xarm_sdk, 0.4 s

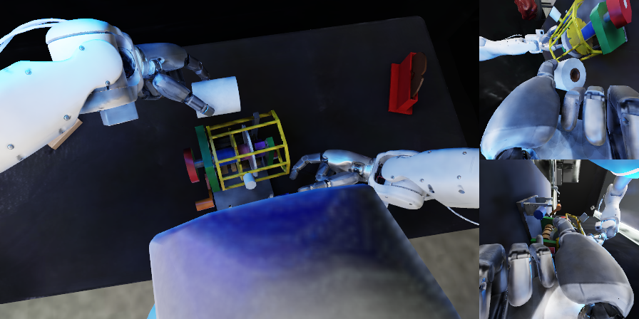R 293 -116 75, -34 91 -22, -71 -10 70, 41, tips -51 -69 203, -48 -122 203, -26 -75 100, -5 -78 94, 13 -85 83. L 436 68 260, -42 -50 -76, 87 3 -50, 59, tips -51 63 199, -51 135 200, -25 76 99, -4 78 94, 15 84 84. Camera 175 37 814, 25 -3 -97, -13 -99 0
right.set_servo_cartesian([293.1, -115.6, 74.5, 107.4, 42.8, -147.2])
right.set_gripper_position(364)
right.move_thumb(-50.6, -69.1, 202.5)
right.move_index(-48.4, -122.3, 202.7)
right.move_middle(-25.7, -75.4, 100.1)
right.move_ring(-4.7, -78.0, 93.8)
right.move_little(13.4, -84.8, 83.3)
left.set_servo_cartesian([436.0, 67.8, 260.4, -146.9, 24.7, 107.1])
left.set_gripper_position(527)
left.move_thumb(-50.8, 62.8, 199.0)
left.move_index(-51.3, 135.4, 200.1)
left.move_middle(-24.6, 76.4, 99.2)
left.move_ring(-4.3, 78.5, 94.1)
left.move_little(14.8, 84.1, 84.0)

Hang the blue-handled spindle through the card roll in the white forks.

right.set_servo_cartesian([278.8, -108.7, 62.6, 104.7, 43.4, -151.6])
right.set_gripper_position(354)
left.set_servo_cartesian([436.0, 68.0, 260.3, -147.0, 24.6, 107.1])
left.set_gripper_position(136)
left.move_thumb(-50.8, 62.5, 199.0)
left.move_index(-51.1, 135.1, 200.1)
